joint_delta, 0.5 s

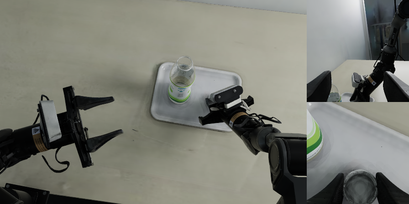R joints 8 116 -36 -35 -36 13, 389 -181 28, 65 42 -64, 54 -84 -1, 38. L joints -22 61 -22 56 -54 -35, 197 60 325, 42 -91 7, -89 -43 -18, 64. Camera 5 -55 953, 35 6 -93, 16 -99 0

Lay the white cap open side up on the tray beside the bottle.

R497514500513481487462 L500500500500500500501
